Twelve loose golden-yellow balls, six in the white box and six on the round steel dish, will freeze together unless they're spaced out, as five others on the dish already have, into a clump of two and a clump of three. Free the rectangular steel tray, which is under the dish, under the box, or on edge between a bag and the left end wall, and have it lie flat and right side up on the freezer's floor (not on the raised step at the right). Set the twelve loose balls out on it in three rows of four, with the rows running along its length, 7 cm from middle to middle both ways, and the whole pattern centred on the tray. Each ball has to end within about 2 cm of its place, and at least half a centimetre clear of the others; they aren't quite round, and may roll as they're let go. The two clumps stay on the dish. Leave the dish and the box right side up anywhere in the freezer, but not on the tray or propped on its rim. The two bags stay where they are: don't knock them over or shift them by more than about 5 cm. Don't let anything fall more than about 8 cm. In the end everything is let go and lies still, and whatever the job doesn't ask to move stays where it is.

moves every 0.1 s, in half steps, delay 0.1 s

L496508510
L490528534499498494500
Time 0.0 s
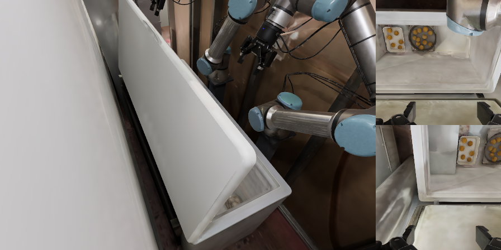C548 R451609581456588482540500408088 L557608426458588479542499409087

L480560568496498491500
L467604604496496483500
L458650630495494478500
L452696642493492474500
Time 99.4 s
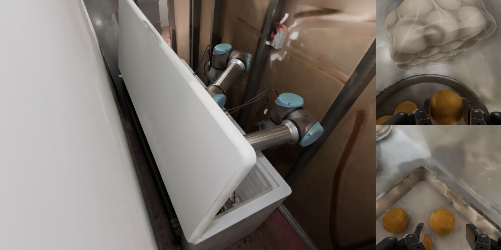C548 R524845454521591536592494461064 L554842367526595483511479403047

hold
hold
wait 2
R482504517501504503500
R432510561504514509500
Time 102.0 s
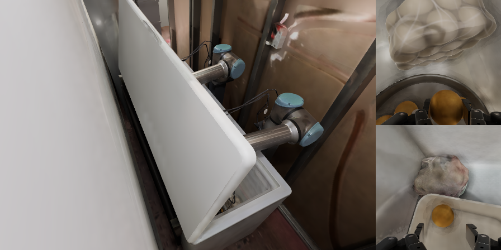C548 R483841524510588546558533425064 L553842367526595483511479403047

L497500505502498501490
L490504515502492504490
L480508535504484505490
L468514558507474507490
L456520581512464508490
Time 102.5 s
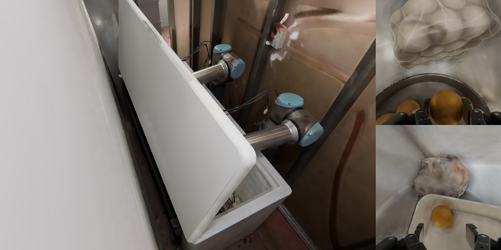C548 R483841524510588547558533426064 L553842369526595484514480403047

L448524604515452507490
L444526625517442506490
L439526644519434503490
L437522659522428500490
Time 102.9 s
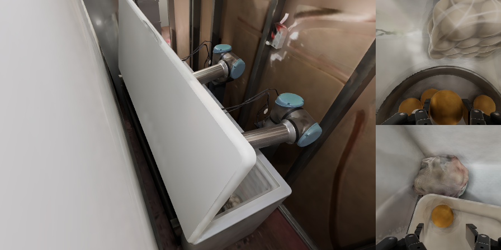C548 R483842523510588547558532426064 L546845380524597494532486406047

L437518669524424496490
L440512675524422489490
L445508679524422485490
L451502677522424481490
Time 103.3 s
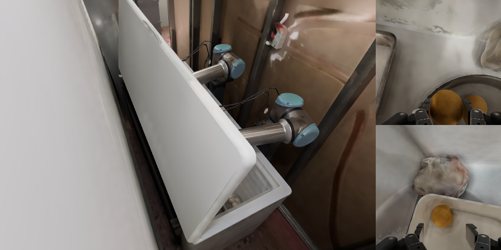C548 R483842523510588546558532426064 L538847400524596511559494420047

L458496670521428478490
L464492660519432474490
L471490645517440473490
L477488625514448474490
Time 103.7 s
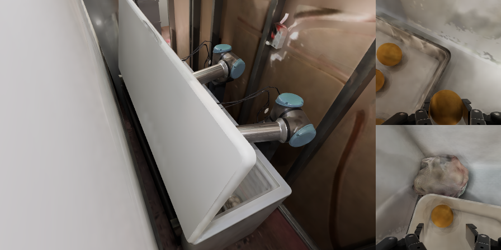C548 R483842523510588546558532426064 L533847420526593527580495441047

L484490604511458479490
L490492575508470484490
L495496549505480489490
L499498528504488493490
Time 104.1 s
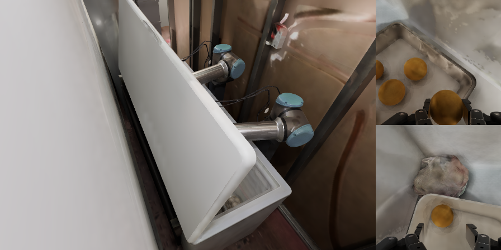C548 R483841523510588546558532426064 L530845433528588537589490456047

L500500514502494497490
L500500507
L502502504
hold
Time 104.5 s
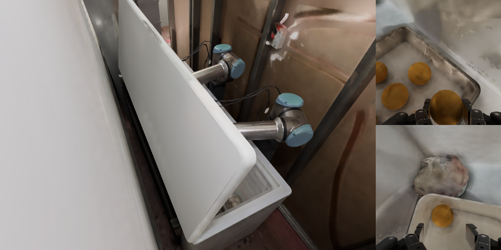C548 R483841523510588546558532426064 L530845436529587539591488460047

hold
hold
hold
hold
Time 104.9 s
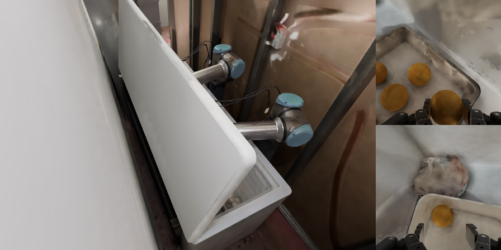C548 R483841523510588546558532426064 L530845436529587539591488460047

hold
R501510506500500500495
R502520511500500500495
R504530517500500500495
R508536521
R509540523 L503506507
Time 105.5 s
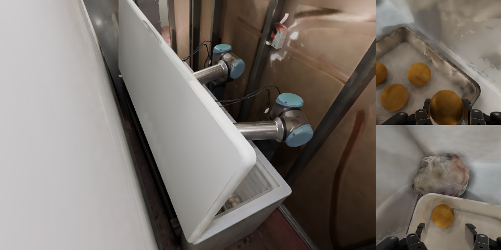C548 R482843524510588546558533425060 L530845436529587539591488460047

R508542524 L507514512
R508542524 L511524516
R508544524 L514532519
R508544524 L514536519
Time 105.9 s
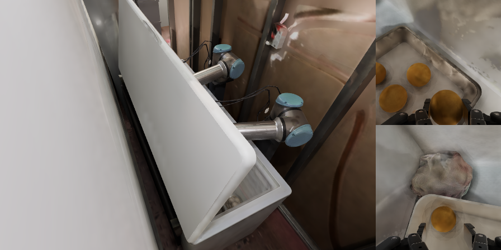C548 R483848527510588546558533425059 L531847437529587539591488459047

R508544524 L514538519
R508544524 L513540520
R508544524 L513540520
R509542523 L513540520
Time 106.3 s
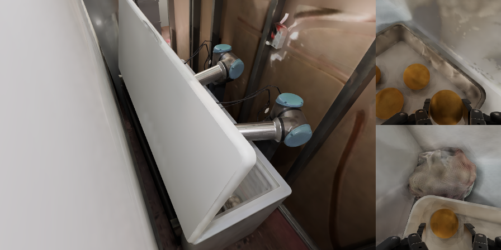C548 R484853530510588546558533425059 L532851439529587539591488459047

R509540523 L514540519
R509536520 L514538519
R507532519 L514536519
R506524513 L513532518
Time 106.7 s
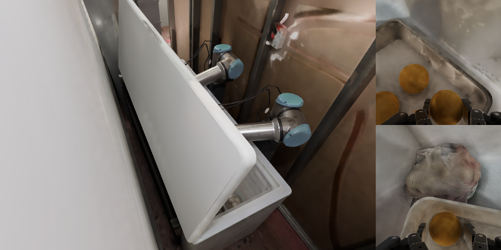C548 R484857532510588546558533425059 L534856441529587539591488459047

R504516509 L512530515
R504508505500500500460 L508522510500500500514
R505502503500500500460 L505514508500500500511
R503500502500500500460 L502508504500500500511
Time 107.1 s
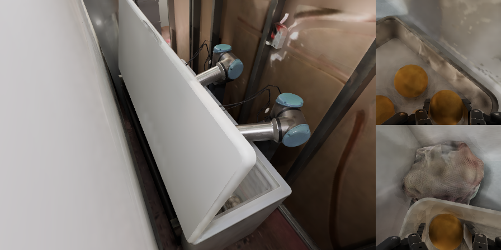C548 R484859533510588546558533425059 L535859443529588539591488459047

R503496502 L502504504501500498511
R504494500500500500460 L502502501501500498508
R504494500500500500460
R499474487500500500460 L495478492
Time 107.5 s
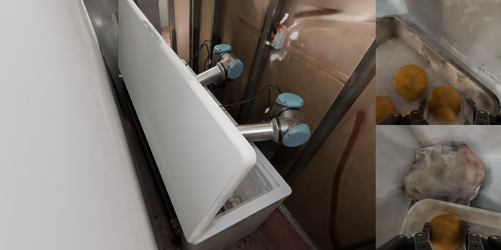C548 R485859534510588546558533425046 L535860443529587539591488459058

R495452475500500500460 L487456480
R490420456 L475422465
R487394439 L461392454
R487394439 L462392452
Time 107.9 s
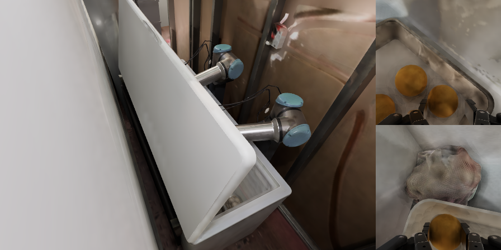C548 R485855531510588546558533425046 L534856441530587539591488459058

R488402445 L464400456
R493430460 L474428467
R496454473 L482452479
R496472483 L489472488
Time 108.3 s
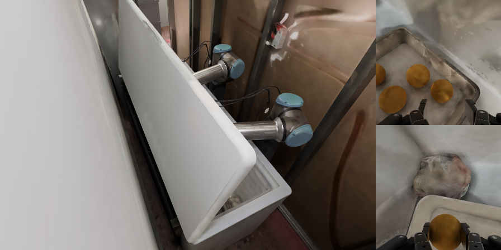C548 R483844525510588546558533425046 L531844436530587540591488459058

R498484492 L493484493
R499490494 L495490497
R498494496 L495494497
L496496500
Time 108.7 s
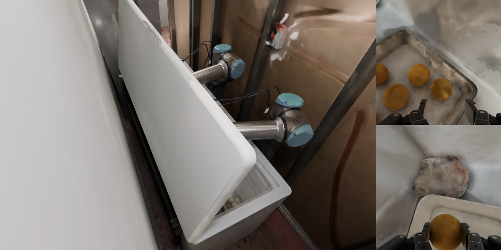C548 R483841524510588546558533425046 L530842435530587540591488459058

hold
hold
hold
hold
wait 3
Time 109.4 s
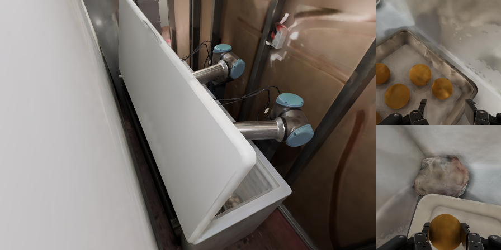C548 R483841523510588546558533425046 L529842435529587539591488459058

R503502502
R503502502
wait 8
L498504477494492501500
L494516416483472504500
L498532328468444506500
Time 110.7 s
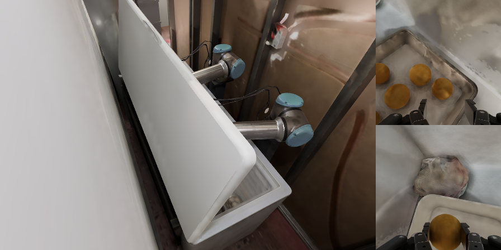C548 R483841524510588546558533425046 L529842434529587539591488460058

L514544233450412508500
L515538265458422506500
L545538211448400507500
L542526282461424506500
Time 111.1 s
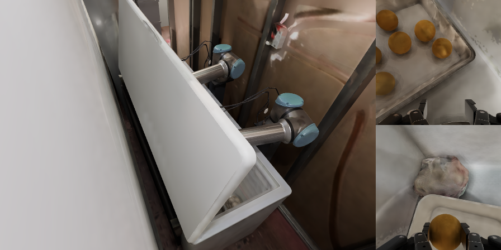C548 R483841524510588546558533425046 L529846410516594531598487489058

L574524239454406506500
L564516303465428503500
L596514272457414504500
L613508275457412504500
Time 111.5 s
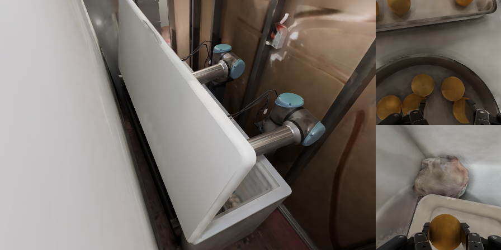C548 R483841524510588546558533425046 L536849381505598518596490526058

L610506302462420504500
L585502355472442503500
L557500411483464501500
L532500454490480501500
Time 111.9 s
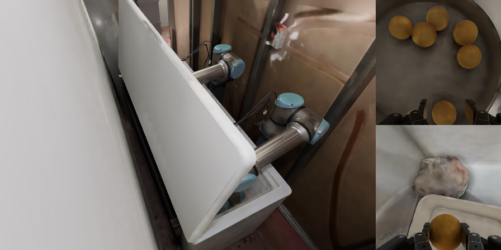C548 R483841524510588546558533425046 L548850358500600503583498556058

L517500477496490500500
L509500489
L503500495
hold
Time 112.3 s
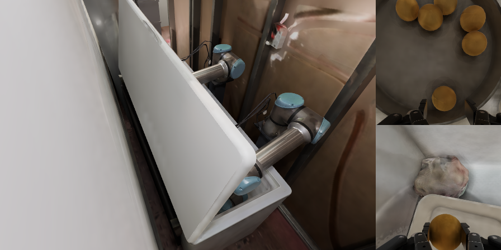C548 R483841524510588546558533425046 L551850354500600500579500561058

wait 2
R506502483498496499490
R520506439493484496490
R547514378487468491490
R582518313478450486490
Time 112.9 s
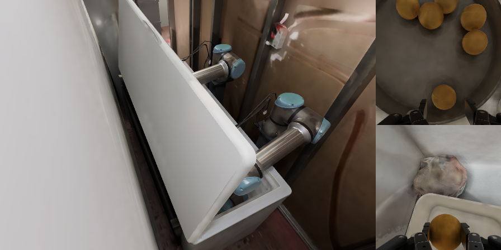C548 R484841521510588546560532426046 L551850354500600500579500561058

R625522264472436480490
R608516305477446483490
R637514296477442480490
R658512304478442479490
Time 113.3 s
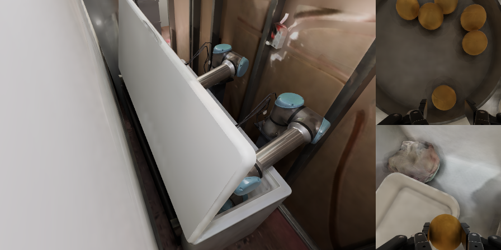C548 R495843497506592539576521439046 L551850354500600500579500561058

R668510315480442480490
R651506349483452482490
R611504397490466486490
R569502440494480491490
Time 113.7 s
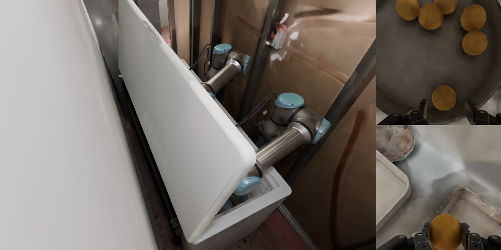C548 R513845476505595532590510457046 L551850354500600500579500561058

R537500469496488495490
R519500486499494497490
R509500494
R504500498
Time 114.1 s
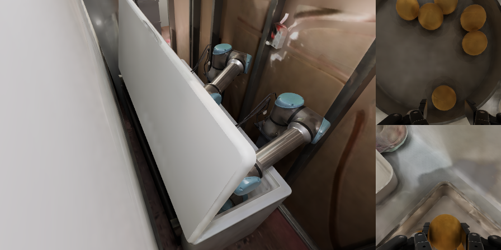C548 R519845470506595531592506463046 L551850354500600500579500561058

hold
hold
hold
hold
